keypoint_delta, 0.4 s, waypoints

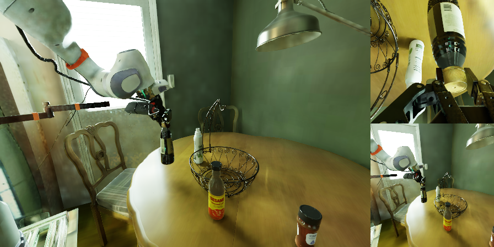R -107 197 693, 25 89 39, -85 0 53, 33. Camera 469, -1 27 96, 100 5 0

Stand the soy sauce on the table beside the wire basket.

R497541506476496524531496490
